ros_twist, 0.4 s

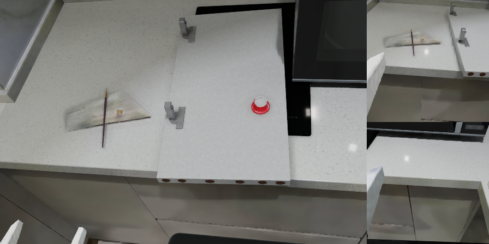R 121 -322 184, 99 2 -10, 2 -100 -3, 101. L 117 334 194, 100 -2 -5, -2 -100 1, 101. Camera -13 12 696, 54 24 -81, 14 -97 -19

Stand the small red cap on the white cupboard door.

right_twist: {linear: {x: 0.092, y: 0.048, z: 0.055}, angular: {x: -0.07, y: 0.57, z: 0.24}}
right_gripper: {position: 0.101}
left_twist: {linear: {x: 0.061, y: 0.011, z: 0.009}, angular: {x: -0.01, y: 0.47, z: 0.09}}
left_gripper: {position: 0.101}
